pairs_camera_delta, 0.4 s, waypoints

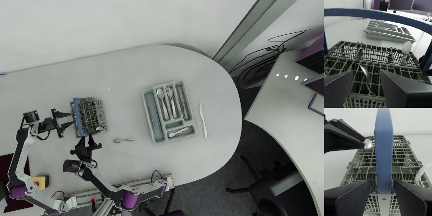R -425 158 946, -20 -79 58, 97 -23 3, 35. L -507 57 944, 86 -27 44, 37 92 -16, 36. Camera 1094, 0 -10 -99

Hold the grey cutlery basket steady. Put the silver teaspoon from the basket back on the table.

R: position x=+0 y=-2 z=+2 rotation rx=+0.0 ry=+0.0 rz=+0.1 grip=-1 | L: position x=+18 y=-4 z=+10 rotation rx=+0.2 ry=-0.2 rz=+0.6 grip=-1
